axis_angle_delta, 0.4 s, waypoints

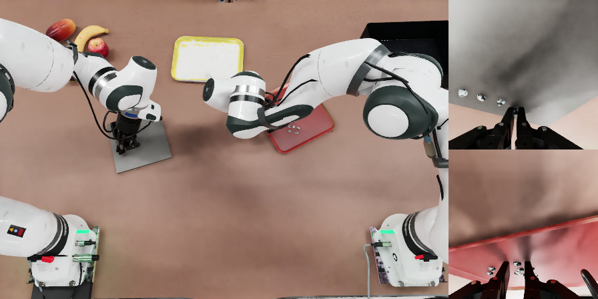R 401 -178 17, 6 -71 -70, 99 11 -2, 22. L 289 388 26, -41 40 -82, -70 -72 0, 8. Camera -93 15 1045, 35 1 -94, 0 -100 -1

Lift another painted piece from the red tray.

right position: 0.0 0.0 0.0; rotation: -0.50 -0.76 0.42 0.1; gripper: 0.0
left position: 0.0 0.0 0.0; gripper: 2.3
